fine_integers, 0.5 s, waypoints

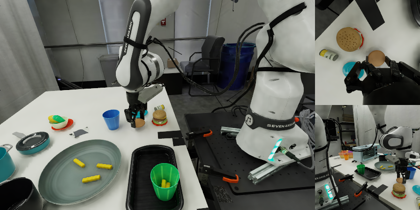R 426 -227 32, 0 1 -100, 57 82 1, 64. Camera 365 380 449, -5 -88 -48, -100 8 -4
42626,-22748,3213,9334,29988,98,6438

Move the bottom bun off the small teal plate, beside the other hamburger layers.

42470,-22048,1869,9576,29919,-30,5519
